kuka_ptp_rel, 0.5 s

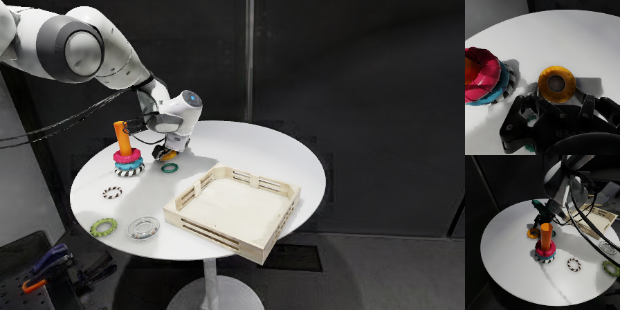R joints 18 60 8 -79 47 143 74, 655 391 5, -2 58 -81, 100 3 0, 87. Camera 184 -484 528, 61 64 -48, 72 -69 -1

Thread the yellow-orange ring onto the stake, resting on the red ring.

PTP_REL {A1 -0.03, A2 -9.98, A3 -0.10, A4 -8.31, A5 -0.19, A6 -1.04, A7 1.86}
GRIP(46.7)
